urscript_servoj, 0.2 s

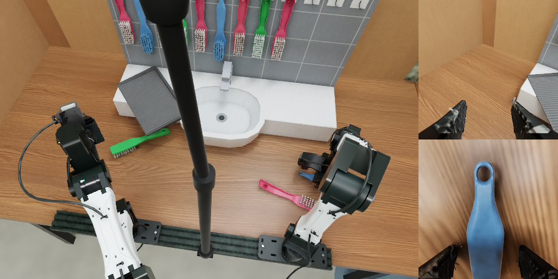R joints -22 100 52 -43 -2 -96, 253 -349 13, 1 4 -100, 96 -29 0, 51. L joints 34 28 34 -21 -1 0, 213 395 285, 79 55 -26, 57 -82 0, 45. Camera -210 -34 981, 51 7 -86, 13 -99 0
servoj([-0.3846, 1.7435, 0.9043, -0.7433, -0.0413, -1.6788]) # right
rq_move(120) # right
servoj([0.5947, 0.4905, 0.6014, -0.3722, -0.0151, -0.0067]) # left
rq_move(136) # left

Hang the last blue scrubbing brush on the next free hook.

servoj([-0.3721, 1.7558, 0.9001, -0.7355, -0.0367, -1.6660]) # right
rq_move(142) # right
rq_move(135) # left
